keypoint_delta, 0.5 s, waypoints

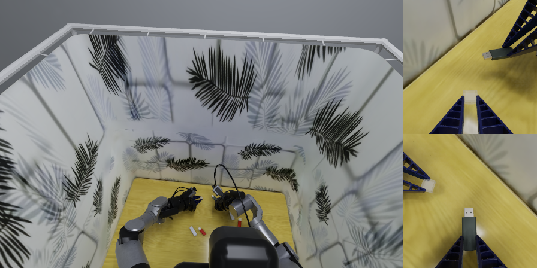R 112 1189 564, -41 76 50, 71 -8 70, 17. L 12 1198 575, 76 46 46, 52 1 -86, 17. Camera 1251, 1 73 68, 100 -2 0

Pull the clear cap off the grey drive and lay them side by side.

R497526533522494527502499499 L524511524458514552467515517
